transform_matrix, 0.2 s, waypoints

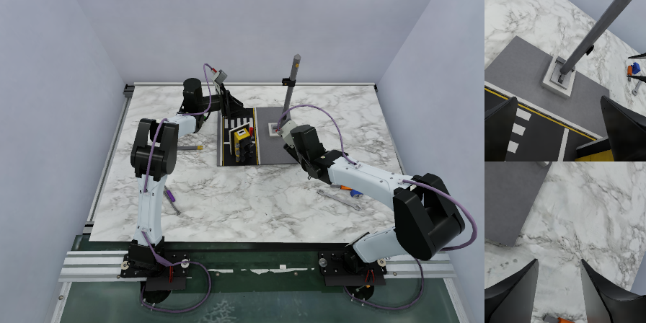R 358 -199 97, 77 -10 -63, 40 -68 61, 41. L 521 27 131, 26 -97 -4, -84 -24 49, 85. Camera -108 40 840, 49 -1 -87, -1 -100 0
right matrix: 0.490 0.404 0.773 0.358 0.722 -0.685 -0.099 -0.199 0.489 0.606 -0.627 0.097; gripper: 0.041
left matrix: 0.486 -0.836 0.256 0.521 0.091 -0.243 -0.966 0.027 0.869 0.492 -0.042 0.131; gripper: 0.085

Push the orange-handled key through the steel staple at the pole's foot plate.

right matrix: 0.473 0.689 0.549 0.309 0.871 -0.459 -0.173 -0.240 0.133 0.561 -0.817 0.094; gripper: 0.042
left matrix: 0.487 -0.835 0.256 0.521 0.090 -0.243 -0.966 0.027 0.868 0.494 -0.043 0.131; gripper: 0.086
